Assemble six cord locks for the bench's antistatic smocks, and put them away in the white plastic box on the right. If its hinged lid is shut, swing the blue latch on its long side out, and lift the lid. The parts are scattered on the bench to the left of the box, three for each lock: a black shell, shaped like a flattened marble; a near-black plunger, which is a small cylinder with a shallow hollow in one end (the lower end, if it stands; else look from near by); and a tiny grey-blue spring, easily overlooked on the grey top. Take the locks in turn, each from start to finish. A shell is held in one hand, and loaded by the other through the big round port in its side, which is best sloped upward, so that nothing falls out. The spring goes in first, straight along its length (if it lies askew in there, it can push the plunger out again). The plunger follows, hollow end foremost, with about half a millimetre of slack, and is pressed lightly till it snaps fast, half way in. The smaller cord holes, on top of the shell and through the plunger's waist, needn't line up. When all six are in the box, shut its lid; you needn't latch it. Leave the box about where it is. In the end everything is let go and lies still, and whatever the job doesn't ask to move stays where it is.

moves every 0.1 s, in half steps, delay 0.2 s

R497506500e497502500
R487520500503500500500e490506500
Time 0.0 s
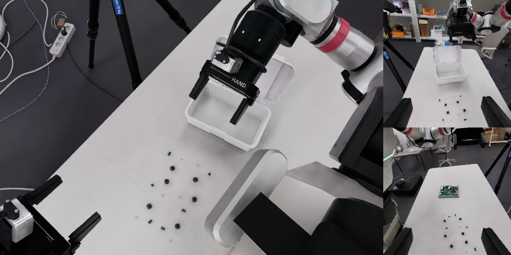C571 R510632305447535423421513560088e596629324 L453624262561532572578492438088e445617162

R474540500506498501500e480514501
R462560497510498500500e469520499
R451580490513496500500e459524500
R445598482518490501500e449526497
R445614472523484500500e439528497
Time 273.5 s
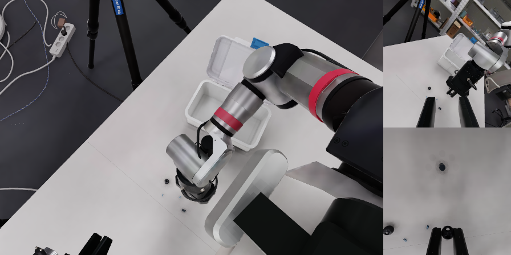C571 R504723271505597477574481436014e544633323 L452668244536530588578439488028e454609144

R496472475479570476490e533514497
R493470478477572475490e534514498
R491468482475574471490e536514497
R490466487474574470490e540514496
R488464494474574467490e540512496
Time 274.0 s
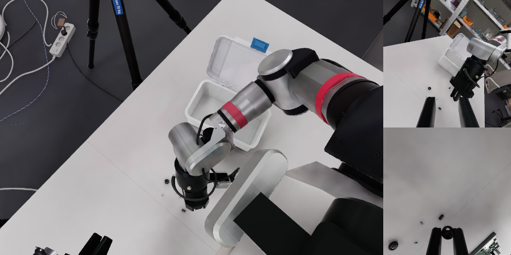C571 R502716264503589455516456412014e552636322 L452668244536530588578439488028e454609144

R487462500471574464490e540512496
R485460507470574462490e542510495
R486460514469574461490e543510494
R486458521469572461490e545508492
R488458527468570459490e545506492
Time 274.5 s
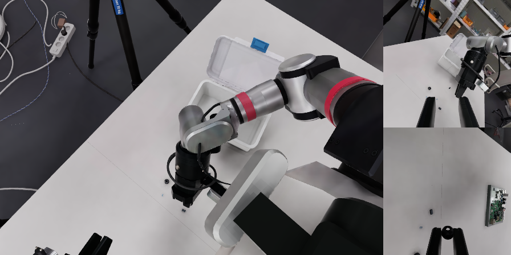C571 R498705264491576435444442440014e562639321 L452668244536530588578439488028e454609144

R489458534465566459490e543504494
R491460540463564460490e543502494
R493462546465562462490e545502492
R496462549465560462490e547500491
R498460552463556463490e544498491
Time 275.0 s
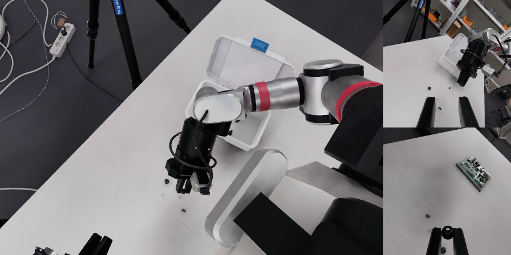C571 R494694272472559424407463505014e573640319 L452668244536530588578439488028e454609144

R504462556461552464490e542498492
R508462558463550466490e542496492
R509464559465548469490e541494490
R512466557465544472490e538494490
R514468556466540473490e535494490
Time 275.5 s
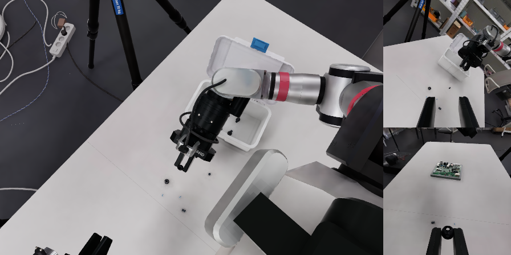C571 R493683286452546425417504556014e584640317 L452668244536530588578439488028e454609144

R515468554469536476490e532492492
R517468550468532479490e531492494
R517472548471530482490e529492492
R516476543475526484490e527492492
R518478539476522486490e523492494
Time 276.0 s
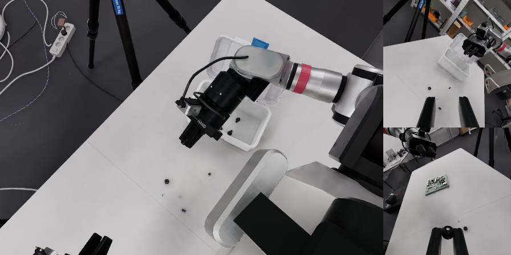C571 R496674300436536432444540573014e592638315 L452668244536530588578439488028e454609144

R516478533480520488490e521494494
R514484527484516490490e518494494
R512486521487512493490e513496497
R510492515491508495490e509496498
R506496508495504497490e506498498
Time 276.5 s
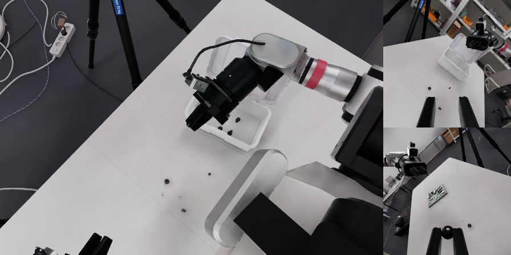C571 R500668309427531438464559572014e597637314 L452668244536530588578439488028e454609144

R504500502e503498500
hold
hold
hold
hold
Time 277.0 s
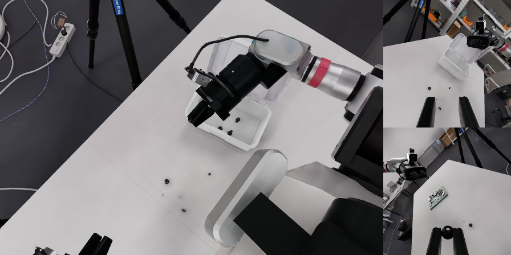C571 R500667310427530439466561571014e598636314 L452668244536530588578439488028e454609145

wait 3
L498500504500498500500e500502500
L492504512501494502500e500508503
L481510525504488505500e499516508
L470516536505484506500e498524514
L462524545503480508500e497530522
L458530554503476510500e497536528
L458540559500474510500e496540534
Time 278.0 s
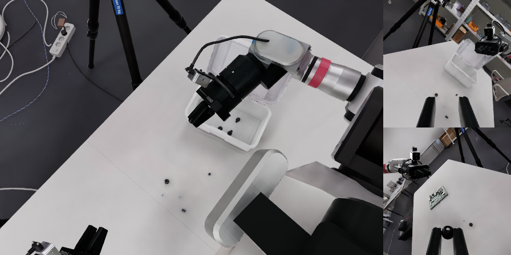C571 R501668310427530439466562571014e598636313 L446671251524529593582443496028e454614148

L460550562496474511500e495542542
L467560565490474510500e493544549
L478570566485478510500e494544556
L493580565477484510500e493544565
L508586562472488510500e493540572
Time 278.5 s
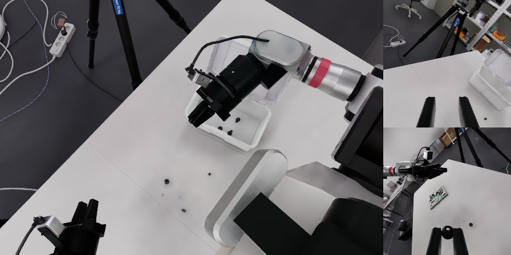C571 R501668310427530439466562571014e598636313 L436684265501535594586451517028e453623157

L526590559466496509500e494536576
L544592552461504508500e492530583
L558588544456512509500e497526587
L575584533453520509500e500522587
L581576522453526509500e501514588
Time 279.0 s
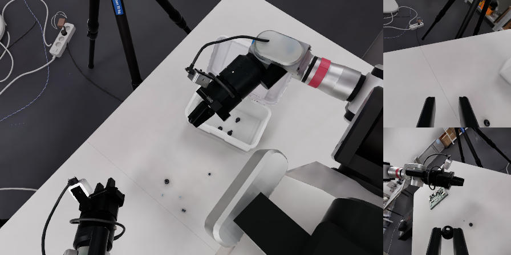C571 R501668310427530439466562571014e598636313 L441707278492561579589468534028e452632176

L584564510452532510500e504508589
L583554498453538512500e506504585
L578542489453540512500e509498582
L568530477455542510500e510494577
L559518474459542510500e511492568
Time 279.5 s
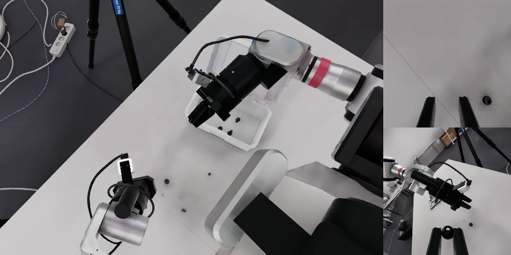C571 R501668310427530439466562571014e598636313 L462725280501589546598490517028e453635198

L545510470462538510500e513490561
L536504469466534509500e512490554
L526500472471530508500e510488545
L517496476478526507500e509490537
L510494484484520505500e507492525
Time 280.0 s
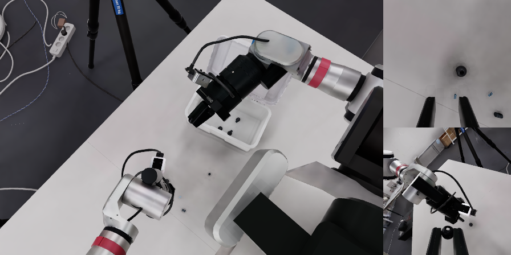C571 R501668310427530439466562571014e598636313 L475729272503599511599499485028e456633213

L507498489490510503500e504496515
L503500498e502498506
hold
hold
hold
